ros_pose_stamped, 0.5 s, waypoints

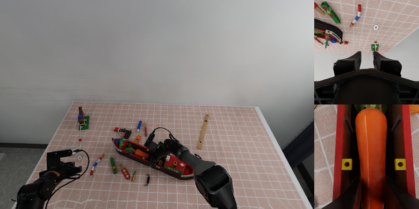R 395 19 36, 17 47 -86, 94 -35 -1, 26. L 255 342 219, 68 12 -72, -17 99 0, 25. Camera -43 -37 890, 70 2 -71, 3 -100 0
right_pose: {position: {x: 0.3949, y: 0.0190, z: 0.0361}, orientation: {x: -0.794, y: -0.549, z: -0.212, w: 0.152}}
right_gripper: {position: 0.0257}
left_pose: {position: {x: 0.2549, y: 0.3420, z: 0.2190}, orientation: {x: -0.079, y: 0.924, z: 0.033, w: 0.372}}
left_gripper: {position: 0.0249}

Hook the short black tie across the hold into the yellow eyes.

right_pose: {position: {x: 0.3887, y: 0.0053, z: 0.0840}, orientation: {x: -0.795, y: -0.547, z: -0.212, w: 0.154}}
right_gripper: {position: 0.0287}
left_pose: {position: {x: 0.3039, y: 0.2598, z: 0.1959}, orientation: {x: 0.193, y: 0.943, z: 0.018, w: 0.270}}
left_gripper: {position: 0.0513}
